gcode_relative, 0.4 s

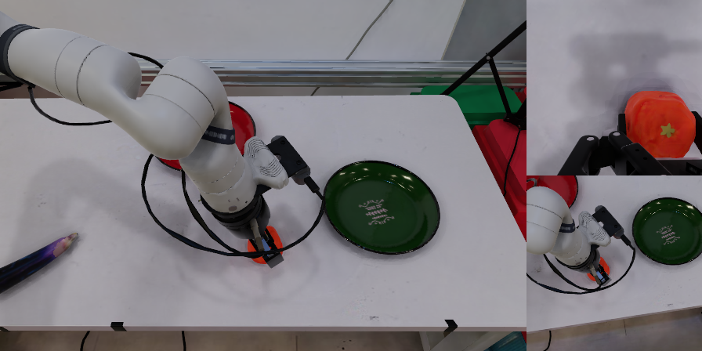R 448 -28 20, 22 -13 -97, -52 -86 0, 61. Camera 151 -213 643, 54 34 -77, 51 -86 -2

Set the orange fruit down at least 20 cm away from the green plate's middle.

G91 G1 X-4.4 Y2.3 Z14.7 A0.0 B0.0 C0.0 S88.7
